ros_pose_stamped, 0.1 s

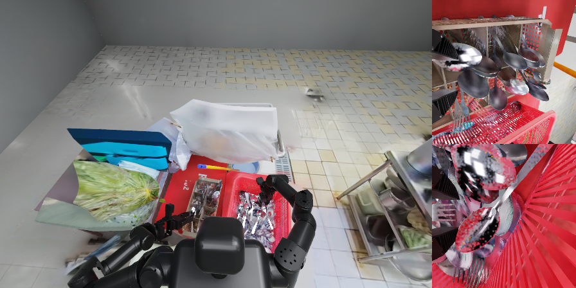R 424 -318 52, -10 -3 -99, 26 -97 0, 35. L 304 195 175, 52 -59 -62, -43 -81 41, 39. Camera -42 -4 1337, 63 3 -77, 1 -100 -2
right_pose: {position: {x: 0.4236, y: -0.3183, z: 0.0524}, orientation: {x: 0.990, y: 0.131, z: -0.052, w: 0.007}}
right_gripper: {position: 0.0352}
left_pose: {position: {x: 0.3040, y: 0.1947, z: 0.1755}, orientation: {x: 0.889, y: -0.134, z: 0.334, w: 0.282}}
left_gripper: {position: 0.0393}

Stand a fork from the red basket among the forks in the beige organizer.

right_pose: {position: {x: 0.4228, y: -0.3174, z: 0.0474}, orientation: {x: 0.990, y: 0.131, z: -0.053, w: 0.007}}
right_gripper: {position: 0.0359}
left_pose: {position: {x: 0.3038, y: 0.1947, z: 0.1753}, orientation: {x: 0.890, y: -0.134, z: 0.334, w: 0.282}}
left_gripper: {position: 0.0396}
